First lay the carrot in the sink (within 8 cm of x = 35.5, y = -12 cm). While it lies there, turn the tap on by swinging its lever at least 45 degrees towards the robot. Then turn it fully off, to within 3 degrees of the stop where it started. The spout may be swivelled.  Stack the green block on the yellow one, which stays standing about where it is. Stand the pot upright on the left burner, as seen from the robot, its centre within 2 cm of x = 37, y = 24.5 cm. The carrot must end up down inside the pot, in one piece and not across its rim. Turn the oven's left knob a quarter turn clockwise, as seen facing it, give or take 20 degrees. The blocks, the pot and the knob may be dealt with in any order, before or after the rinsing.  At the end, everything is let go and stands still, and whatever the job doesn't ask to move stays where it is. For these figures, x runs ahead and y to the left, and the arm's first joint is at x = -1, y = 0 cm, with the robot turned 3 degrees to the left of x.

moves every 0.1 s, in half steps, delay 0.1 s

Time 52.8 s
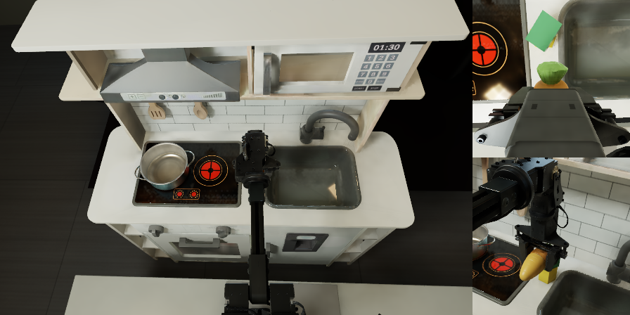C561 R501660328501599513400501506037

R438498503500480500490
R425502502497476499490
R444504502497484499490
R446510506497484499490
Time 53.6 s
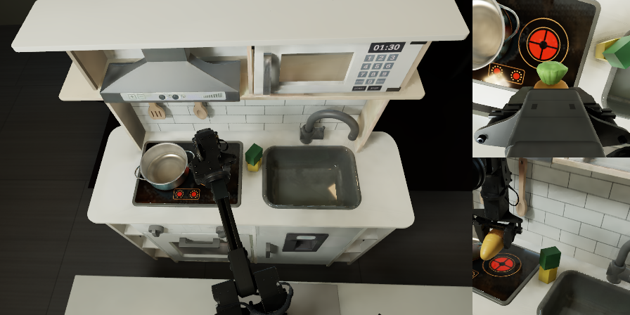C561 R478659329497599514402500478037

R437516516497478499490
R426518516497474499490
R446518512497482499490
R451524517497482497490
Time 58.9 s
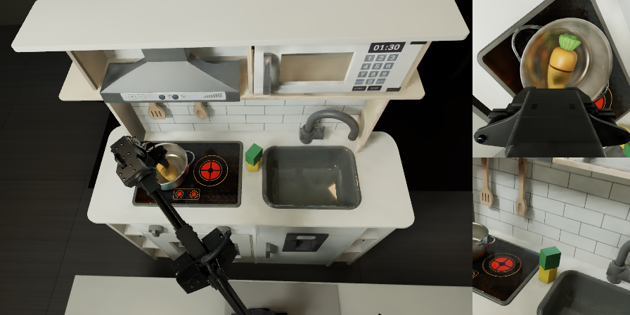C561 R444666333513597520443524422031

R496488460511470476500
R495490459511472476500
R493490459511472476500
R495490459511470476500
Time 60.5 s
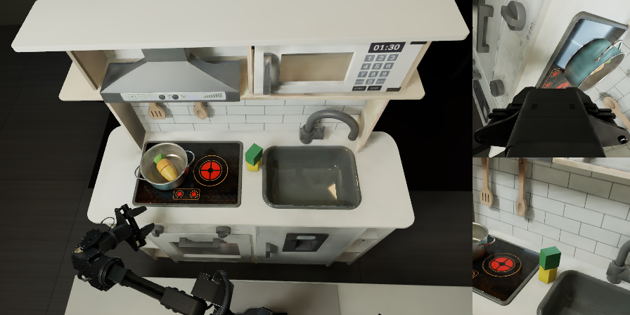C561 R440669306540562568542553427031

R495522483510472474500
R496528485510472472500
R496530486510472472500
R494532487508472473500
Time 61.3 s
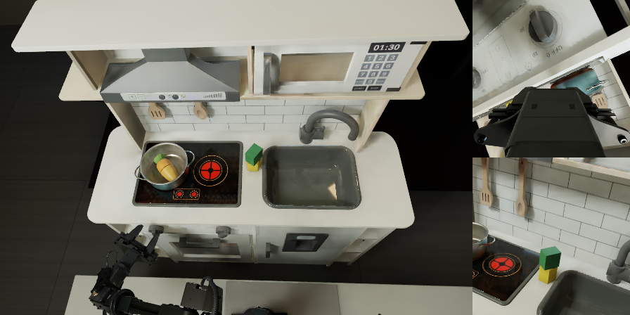C561 R437680301527538588583538458031

R497540493509472475500
R497540493509472476500
R497542493509474475500
R496540491509472475500
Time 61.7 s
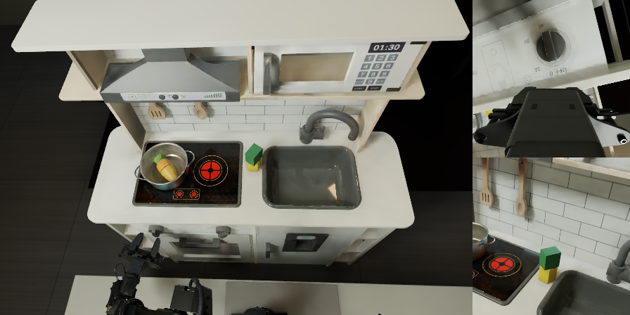C561 R436688299515528595595524478031

R497540493510472474500
R496542495509472475500
R497540508506478478500
R502532519504484485500
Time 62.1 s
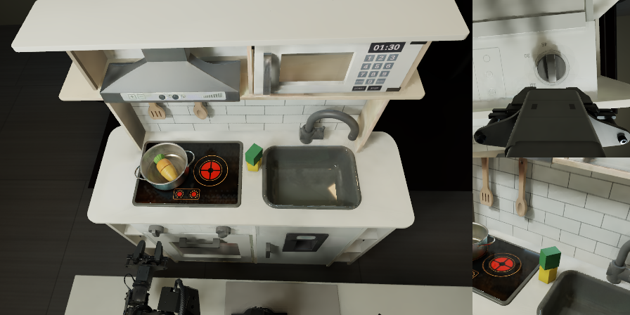C561 R435695298500520598600507498031

R505524522504490489500
R508516518503496492500
R503510516
R499504518
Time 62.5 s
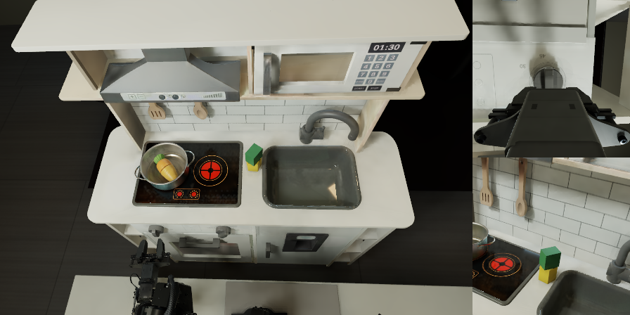C561 R434700301494518598600499506031

R500502520
R500502520499500503500
R498502520
R497502519
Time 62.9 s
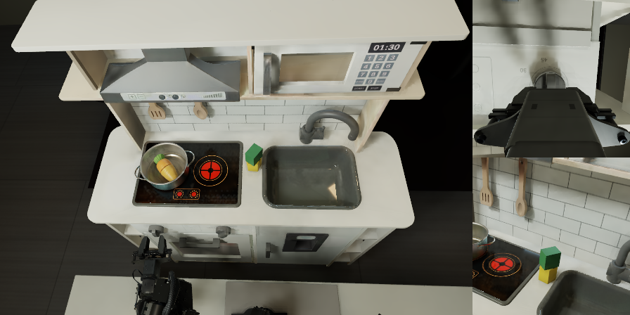C561 R435701304494518598600497507031

R498500516
R498498510
R499498507
R497500503
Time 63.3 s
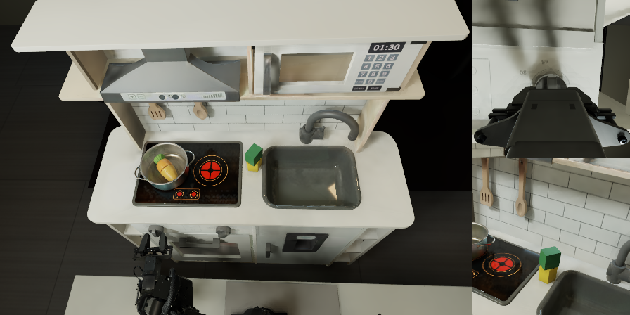C561 R435701305494519598600497506031

R500500504
R500498504
R500498504
hold
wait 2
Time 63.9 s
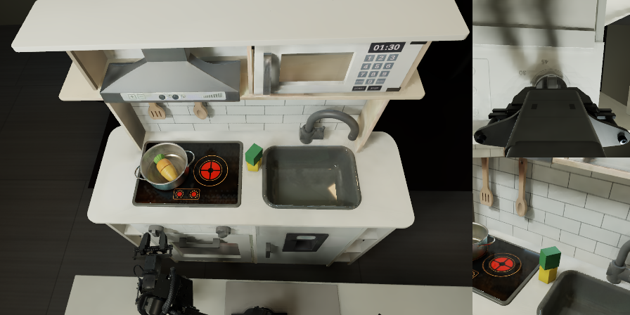C561 R435701306494519598600497506031

hold
R500500500501500502469
R498498501501500502469
R500500500500500500484
R502500499502500499490
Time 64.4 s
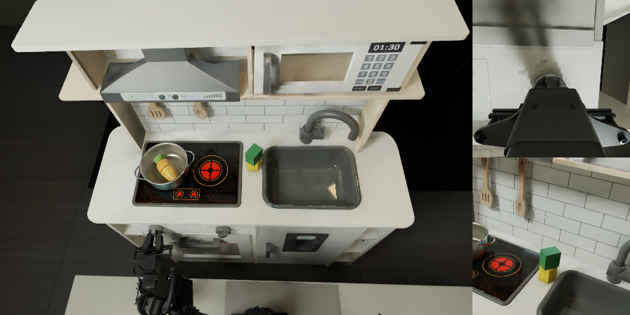C561 R435701306494518598600498506011

R500500500500500500490
R500500500500500500490
R500500500497508545490
R500500500495518589490
R500500500493520601490
R500500500493518601490
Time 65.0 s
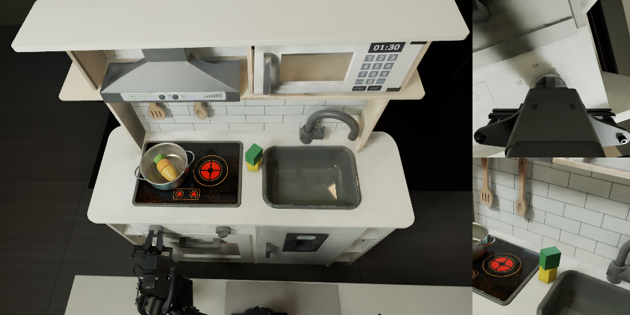C561 R435701306494518598591541498011

R499500498493518601490
R497498499494518603490
R497498499493518601490
R498498501491520602490
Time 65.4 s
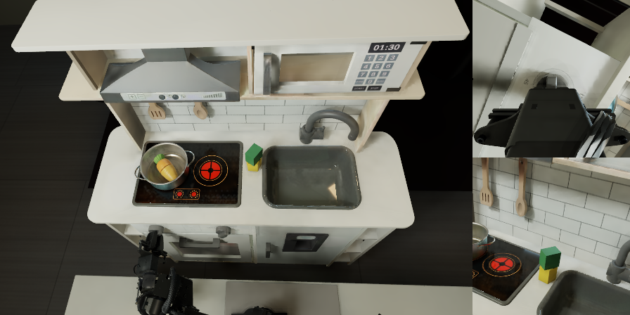C561 R436701306494517598535593486011

R500498500495510559490
R499498498499502513490
hold
hold
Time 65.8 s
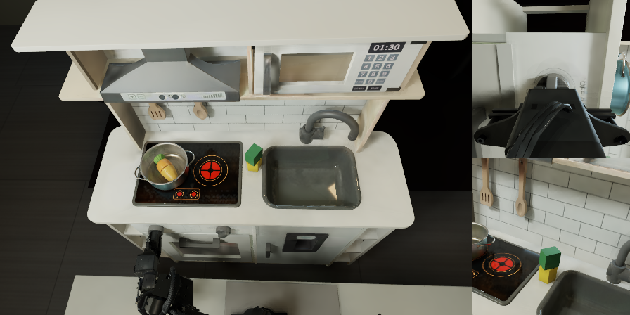C561 R436702306495517598501599483011

R503498492500500500530
R507500486500502500530
R507498480501502497522
R504494474501500497504
R503486466
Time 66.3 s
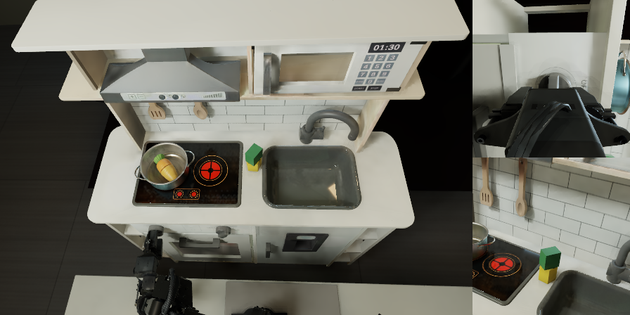C561 R435702304495518598500598482040

R503480462
R505478465
R504466468
R505456465
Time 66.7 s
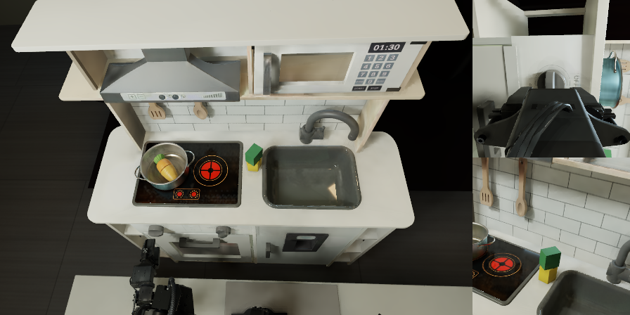C561 R435699298495518598499598482040

R503466477
R504484489
R507496497
R506496498
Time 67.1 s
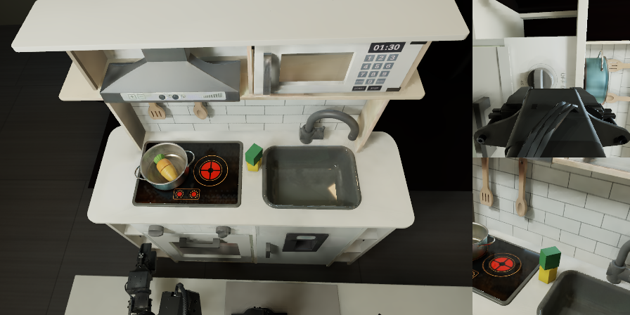C561 R435695295494518598499598482040

R507496497
R506496498
R506498498
hold
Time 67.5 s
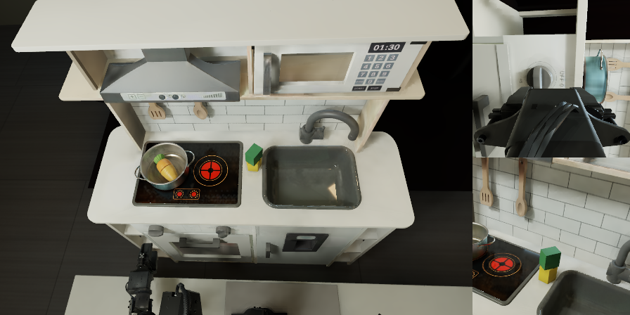C561 R436694295495517598499598483040

hold
hold
hold
hold
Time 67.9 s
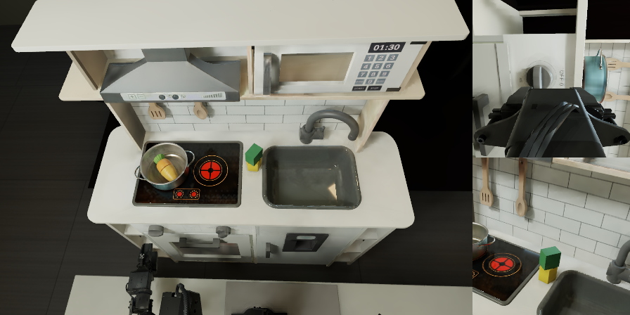C561 R436694295495517598500599483040

hold
hold
hold
hold
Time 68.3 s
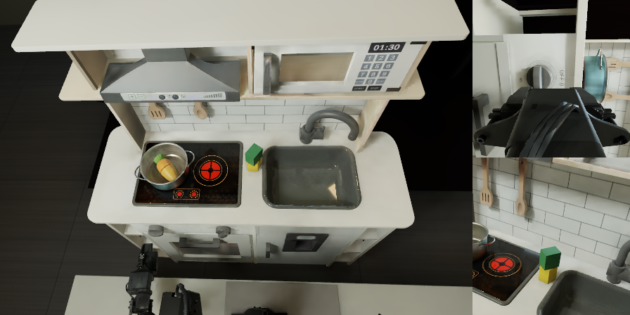C561 R436694295495517598500598483040

hold
hold
hold
hold
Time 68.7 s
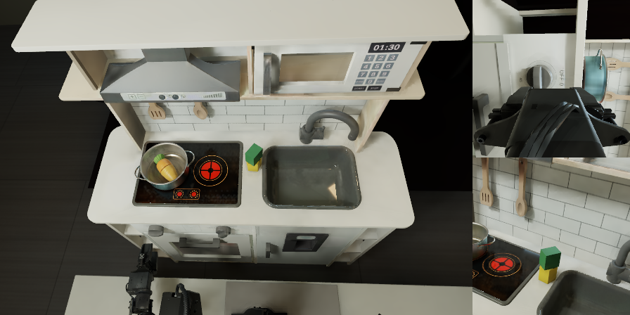C561 R436694295495517598500598483040

done
